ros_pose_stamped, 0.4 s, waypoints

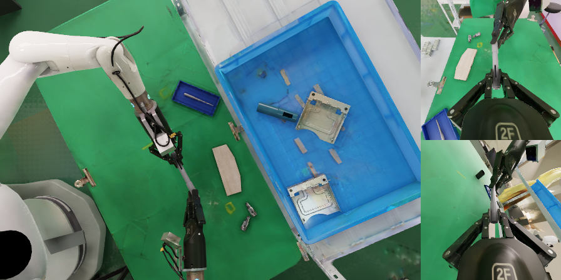R 402 -105 117, 35 90 -25, 57 0 82, 20. L 398 10 123, 3 -76 -65, -100 -7 3, 16. Camera 500 -25 1256, 3 5 -100, 91 -41 0
right_pose: {position: {x: 0.4019, y: -0.1049, z: 0.1174}, orientation: {x: -0.357, y: -0.706, z: -0.609, w: 0.057}}
right_gripper: {position: 0.0200}
left_pose: {position: {x: 0.3982, y: 0.0104, z: 0.1228}, orientation: {x: 0.667, y: -0.615, z: 0.299, w: 0.296}}
left_gripper: {position: 0.0164}

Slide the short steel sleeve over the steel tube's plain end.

right_pose: {position: {x: 0.4019, y: -0.1049, z: 0.1176}, orientation: {x: -0.357, y: -0.706, z: -0.609, w: 0.057}}
right_gripper: {position: 0.0000}
left_pose: {position: {x: 0.3979, y: -0.0030, z: 0.1206}, orientation: {x: 0.664, y: -0.609, z: 0.307, w: 0.307}}
left_gripper: {position: 0.0000}
